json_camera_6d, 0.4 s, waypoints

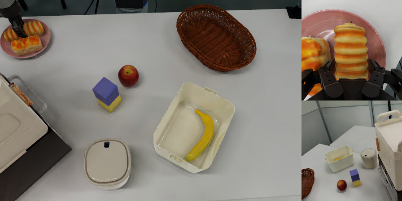R -522 -286 1036, -2 42 91, -36 -85 39, 65. Camera 862, 2 -43 -90
{"arm": {"position": [-0.522, -0.286, 1.036], "rotation": [-0.933, 0.320, -0.167, -0.361, -0.847, 0.391], "gripper": 0.065}}

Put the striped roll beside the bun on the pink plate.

{"arm": {"position": [-0.522, -0.291, 1.025], "rotation": [-0.933, 0.318, -0.168, -0.359, -0.847, 0.391], "gripper": 0.065}}
